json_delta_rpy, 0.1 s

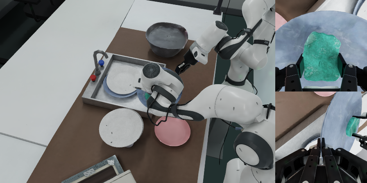R 365 -97 253, 46 30 -83, 36 79 49, 4. L 452 28 211, 3 -39 -92, 75 -60 28, 57. Camera 301 799 1192, 19 -60 -77, -96 -29 0

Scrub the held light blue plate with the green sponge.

{"right": {"position": {"x": -0.7, "y": 0.0, "z": 0.0}, "grip": 0.00}, "left": {"position": {"x": -0.4, "y": -0.2, "z": 0.3}, "grip": 0.19}}
